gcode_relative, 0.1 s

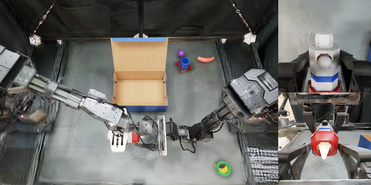R -127 8 92, -2 100 1, 100 2 -1, 55. L -128 80 92, -2 3 -100, 100 1 -2, 48. Camera -295 -15 828, 43 2 -90, 1 -100 -2

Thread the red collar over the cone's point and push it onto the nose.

T1 G91 G1 X-0.1 Y-1.3 Z0.1 A0.0 B0.0 C0.0 S44.3
T2 G91 G1 X0.4 Y-0.1 Z0.0 A0.0 B0.0 C0.0 S33.3
